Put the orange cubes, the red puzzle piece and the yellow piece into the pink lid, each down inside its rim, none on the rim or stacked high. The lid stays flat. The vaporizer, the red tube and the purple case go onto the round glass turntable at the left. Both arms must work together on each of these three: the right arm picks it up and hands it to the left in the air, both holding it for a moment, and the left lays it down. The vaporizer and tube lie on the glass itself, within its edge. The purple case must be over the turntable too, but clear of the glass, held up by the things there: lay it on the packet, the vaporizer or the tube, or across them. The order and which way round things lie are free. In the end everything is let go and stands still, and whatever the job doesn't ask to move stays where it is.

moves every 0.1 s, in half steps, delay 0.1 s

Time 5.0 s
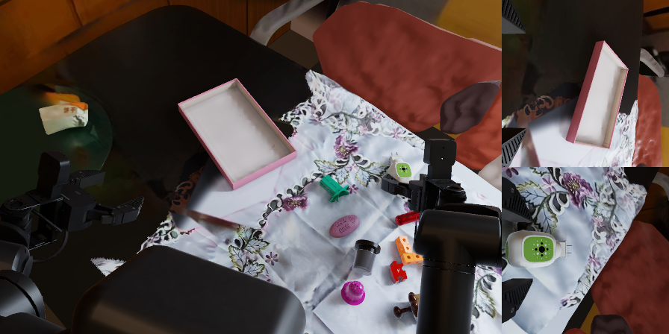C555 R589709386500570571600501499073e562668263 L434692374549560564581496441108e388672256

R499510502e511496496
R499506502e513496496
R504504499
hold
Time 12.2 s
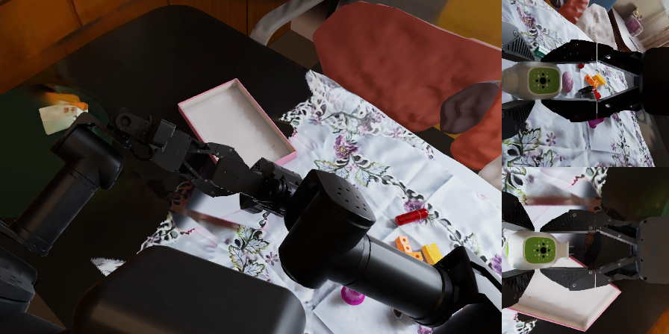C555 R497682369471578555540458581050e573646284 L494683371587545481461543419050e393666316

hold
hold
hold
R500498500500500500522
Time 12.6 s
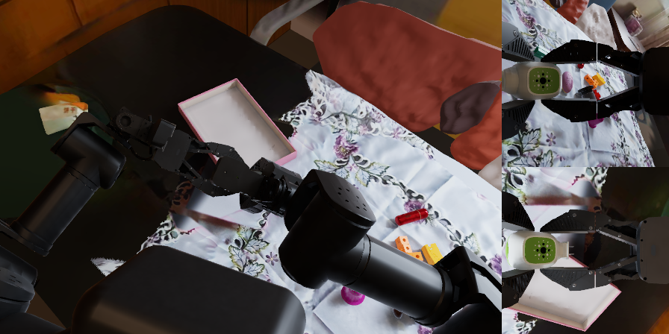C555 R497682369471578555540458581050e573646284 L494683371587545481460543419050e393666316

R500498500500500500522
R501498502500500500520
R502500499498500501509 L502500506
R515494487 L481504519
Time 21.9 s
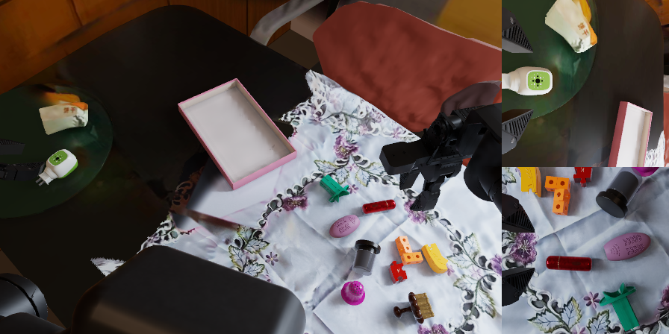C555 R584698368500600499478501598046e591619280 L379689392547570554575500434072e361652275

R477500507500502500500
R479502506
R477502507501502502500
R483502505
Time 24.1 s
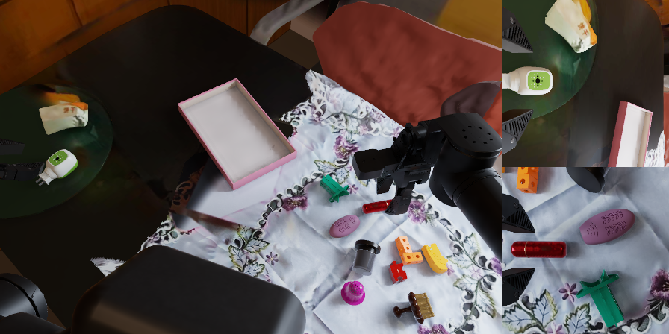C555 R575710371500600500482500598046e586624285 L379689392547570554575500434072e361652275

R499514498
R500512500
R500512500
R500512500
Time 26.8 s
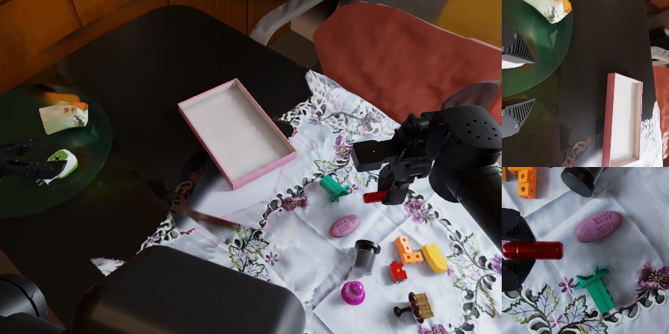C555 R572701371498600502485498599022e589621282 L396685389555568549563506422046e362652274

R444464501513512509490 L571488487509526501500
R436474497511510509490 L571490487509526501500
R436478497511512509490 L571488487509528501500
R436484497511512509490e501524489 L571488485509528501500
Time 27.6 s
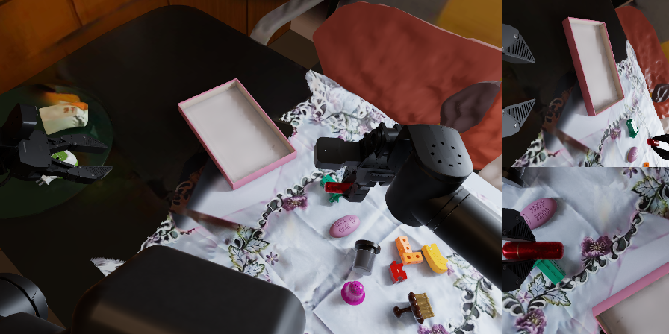C555 R549693371489597520505480598022e591626277 L425681383569563534529518406046e361651280

R430490498511510509490 L573486484509528501500
R430490496511512509490 L571488487509528501500
R430490496511512509490 L569488487509526501500
R430490496511510509490 L569488487511526501500
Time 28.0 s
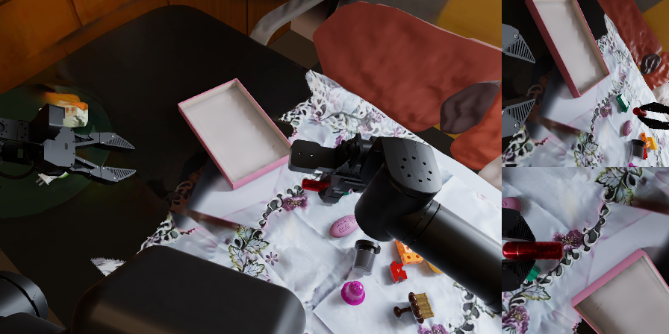C555 R536691371486595529516473595022e588631278 L439678380574563525511525404046e360649287

R432490496513510509490 L571486487511528501500
R432490496513512509490 L571488487509528501500
R429492495511512509490 L570488489509526501500
R430490496511510509490 L569488487511526501500
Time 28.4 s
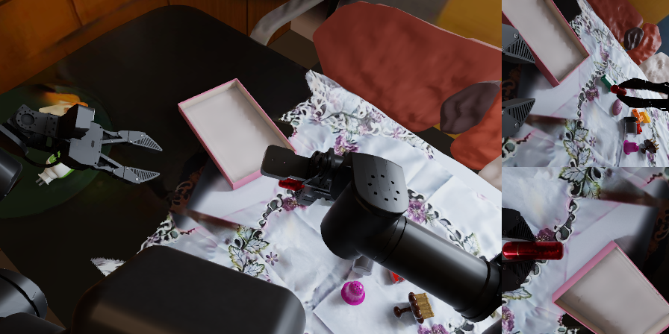C555 R523690370484591539526466590022e583637281 L453676377577562514492532405046e361646297

R430490496511510509490 L569488487511526501500
R432490496512512511490e447548510 L569490487509526501500
R430492496512512511490e442550509 L570492489509528501500
R431496494507508508490 L570498489511528503500
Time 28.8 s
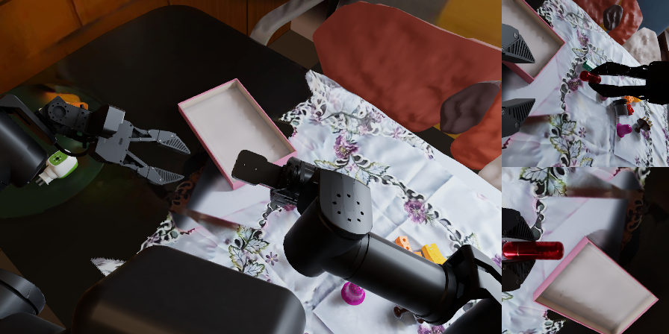C555 R511688370483586549536459584022e574645284 L467674374578562504475538411046e364643308

R433494493504504505490 L572504488511526503500
R461494497 L573508486506518500500
R484504495 L571512487502510499500
L541510491
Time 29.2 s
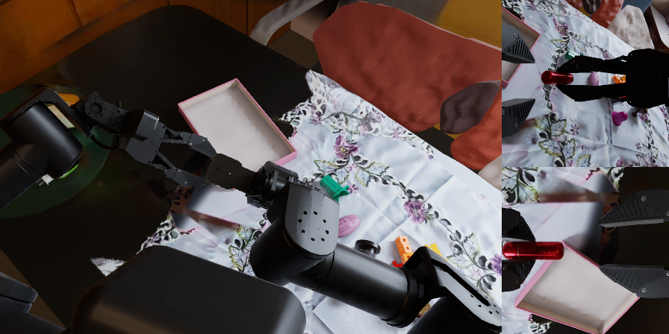C555 R501686370482584552540458582022e565650286 L481675372577564496461542418046e372647316

L536512493
L536516495
L541518491
L526510496
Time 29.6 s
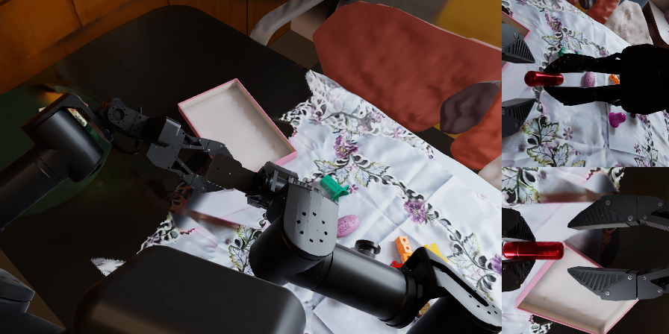C555 R501687370482584552540458582022e565650286 L489679370577564495460542418046e377651319

L520508496
Re494510494 L518508499
Re492512494 L520510496
R498504499 L516508499
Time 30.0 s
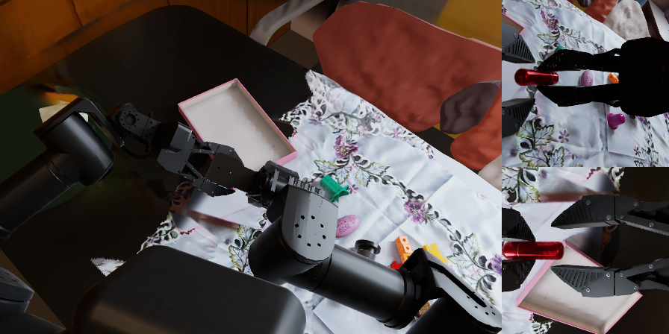C555 R501687370482584551540458582022e564651286 L493681369577564495460542419046e380653319

L515506500
R502496501 L513504500
R502496501 L512504498
L512506498
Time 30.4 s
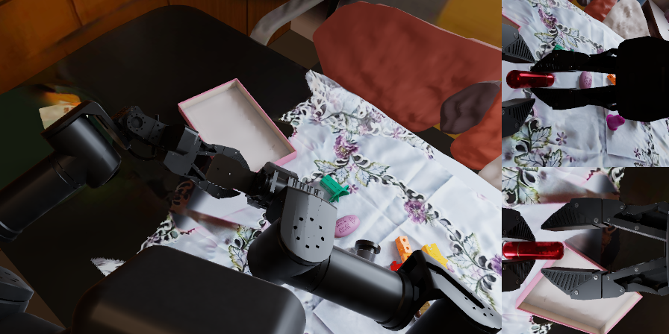C555 R501687370482584551540458582022e564652285 L495682369577564495460542418046e381655320

L510504499
Re494512494 L506502500
Re494510494
R498504499
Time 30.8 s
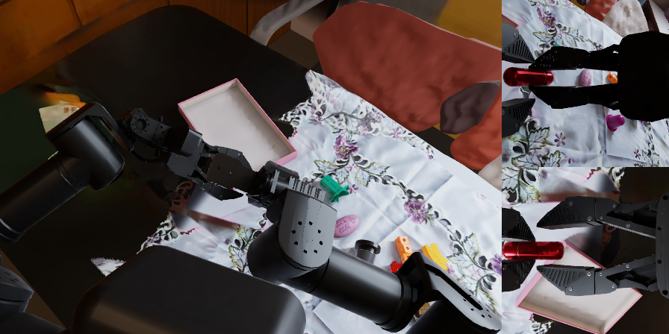C555 R501686370482584551540458582022e563652285 L496683369577564495460542419046e382655320

hold
R501496502
hold
hold
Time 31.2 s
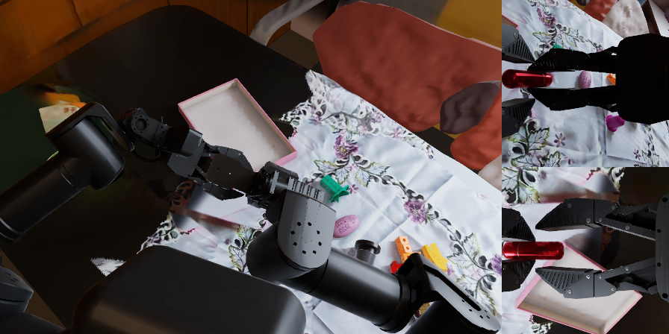C555 R501687370482584552540458582022e563653285 L496683369577563495460542418046e383655320

hold
hold
L500500500500500500460
L500500500500500500460
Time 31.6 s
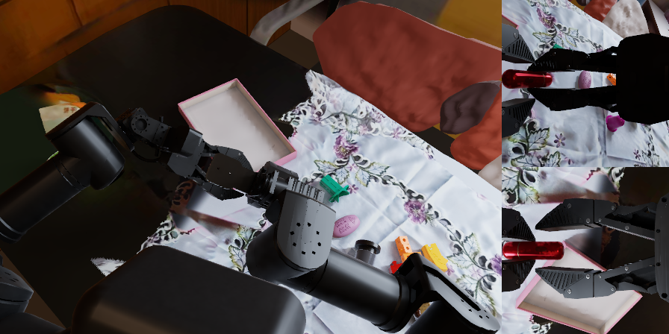C555 R501687370482584551540458582022e563653285 L497683369577563495460542418042e383656320

L500500500500500500462
L500500500500502500478
L500500500500502500478
L499500498500500500478
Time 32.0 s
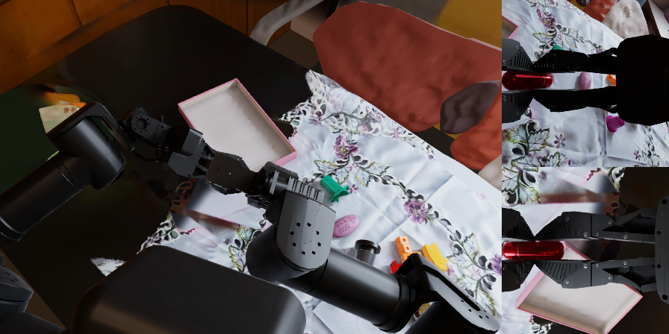C555 R501687370482584551540459582022e563653285 L497683369577563495460542419023e383656320

hold
hold
hold
hold
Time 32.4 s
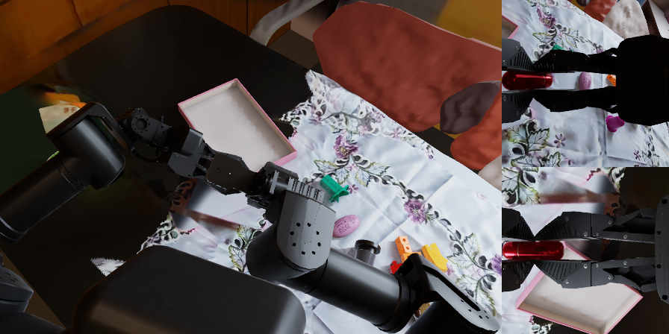C555 R501687369482584551540459582022e563653285 L497683369577563495460542418023e383656320

R500498500500500500532
R500498500500500500532
R500498500500500500528
R500500500500500500512
R507500496 L478492509
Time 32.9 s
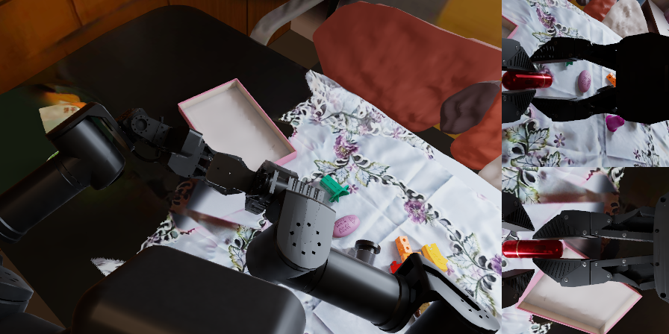C555 R501686370482584551540458582051e563653284 L497683369577563495460542419023e382655320

R514500491e505514484 L454482514
R524502489e509516476 L436480524
R526508484 L434482522499496498490
R529504485 L431488521497488497490
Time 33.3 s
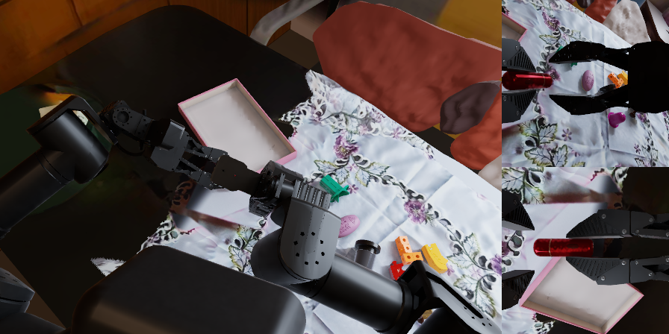C555 R504686368482584552540458582052e564655282 L488679371578563495460542419023e377652318

R529500485 L429492520496484495490
R529502485498496499500 L430496517496482493490
R529504487496494499500e518510471 L430498517494482494490
R530506489495490497500e518510471 L427502514494482494490
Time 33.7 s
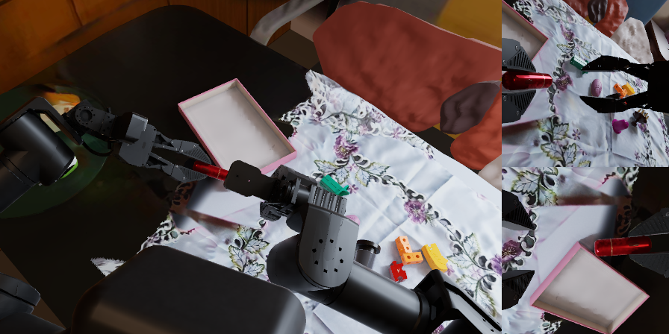C555 R509686366481584551538458583052e569655278 L474677374581559501471541414023e368647311

R528510489493488496500 L427504516496480493490
R531508491491488497500 L425510515494480494490
R530504495493486496500 L427510514494480494490
R532504496494486495500 L427510514494480494490
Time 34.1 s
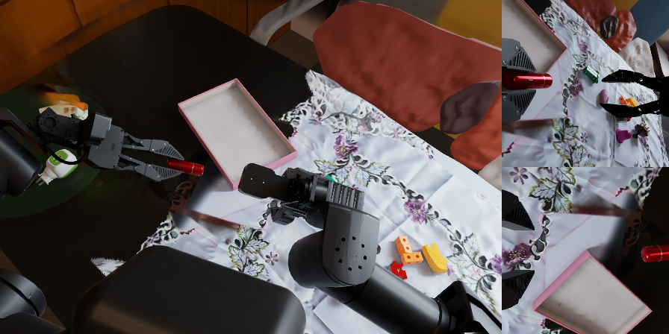C555 R513687363478587545529462588052e573655274 L460678377583555509484539409023e362646301

R532504494493488496500 L426510512494480494490
R532506494493488496500 L426510512493480492490
R530506497493488496500 L426510512493480492490
R532506496493488496500 L427510514494480494490
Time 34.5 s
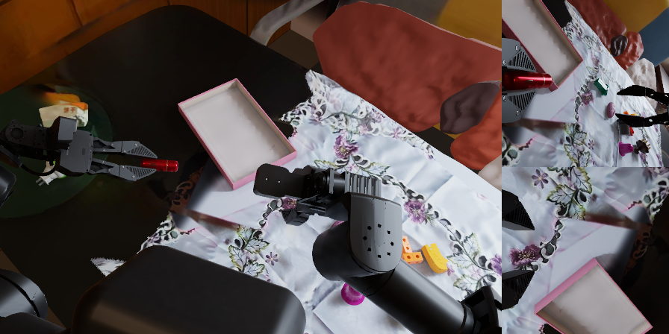C555 R518688362476589538518465592052e578652271 L447679379584551518498536407023e361648291

R533506498493486496500 L427510514494480494490
R533506498492486494500 L426510512493480492490
R533506498492488494500 L426512512493480492490
R529506499494488495500 L426510512495480491490
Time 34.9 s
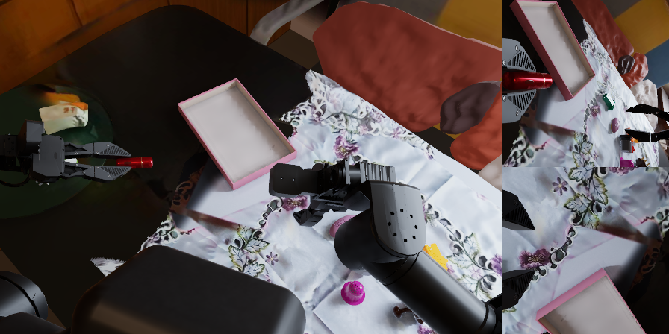C555 R523689361475592531507470595052e582649270 L433681382584548527512531406023e361651284

R532506501494488495500 L426510512496480493490
R531508499493488496500 L426510512494480494490
R531506499493488496500 L426510512493480492490
R531508499493486496500 L426510512493480492490
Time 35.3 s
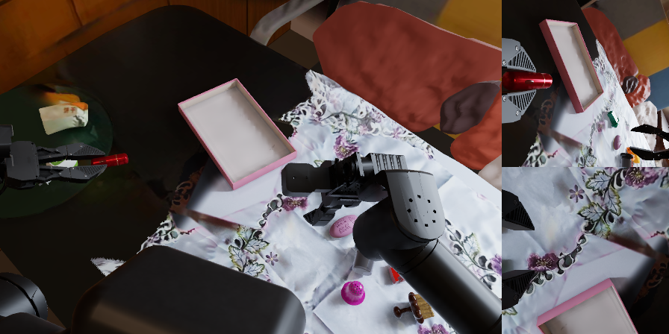C555 R528691361475594524497474597052e585646269 L419683384582544536526527407023e362653279

R532508501493486496500 L426512510493480492490
R534508500492488494500e517470507 L426510510493480492490
R532506501492488494500e517468509 L426512510494480494490
R532508503494486494500 L426510510494480494490
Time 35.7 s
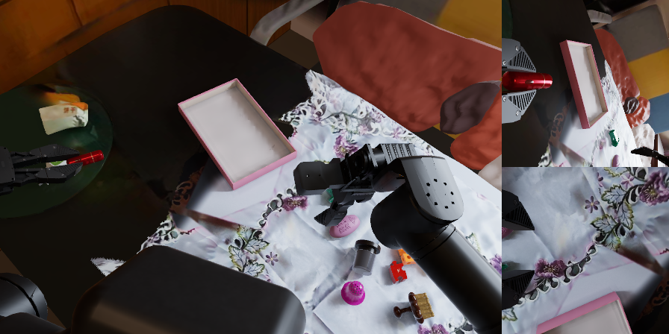C555 R533692361475595517486479597052e587642270 L405684386579542545539521411023e363654276

R532510501493486496500 L426510510493480492490
R530510497493488496500 L426512510493480492490
R531510499493488496500 L426512510493480492490
R529510499493486496500e507472515 L426510510493480492490
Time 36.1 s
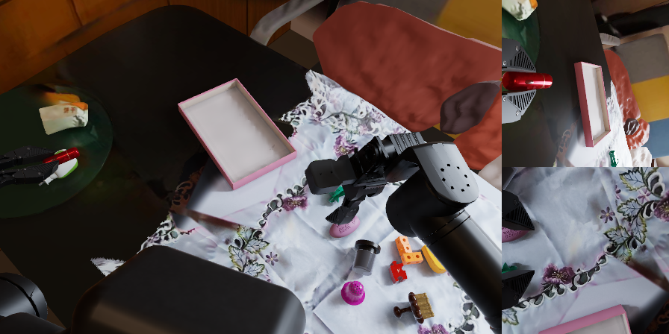C555 R538694361477597510475484596052e589639272 L390686388575540553552515416023e363654275

R527510500493486496500e505470517 L426510510493480492490
R532508501492486494500 L426512512495480491490
R531510499492488494500 L426514512495480491490
R528508502493488496500 L429516513493480492490
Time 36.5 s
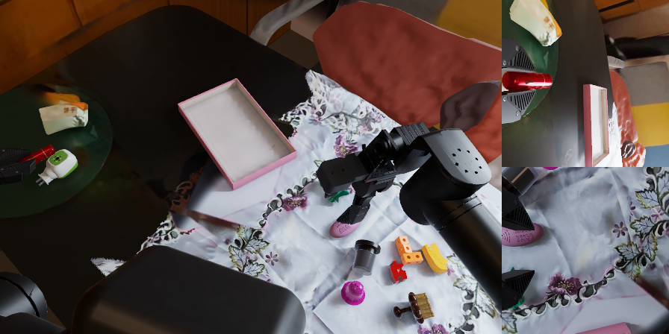C555 R543695360479598503465490593052e589634275 L376688391569538561563509423023e364655276

R527508500493486496500 L431518513493480492490
R527510500493486496500e496472522 L436528516496482493490
R525510499493488496500e498468521 L443536518496484493490
R521504502494492495500 L468526512497492497490
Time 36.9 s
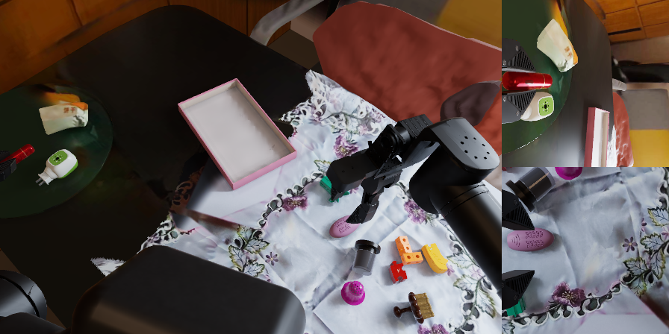C555 R547697360481598496456495589052e588631278 L363693394563537569573503432023e364655280

R517504501497494497500 L485530511498496499490
R516506499495492497500 L493536512
R518506499495494497500 L495540512
R513504500498496499500e499478511 L497528509
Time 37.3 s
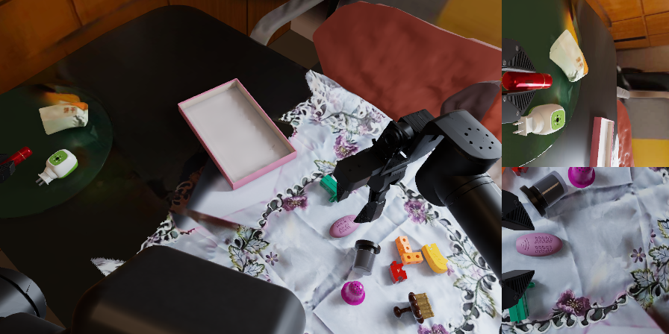C555 R551698360484598492451498587052e587629281 L359699396561537570575501434023e366656286

R510504499e504474507 L500522506
R516504499499498496500 L502518506
R514502498 L504518505
R510502499 L504514505
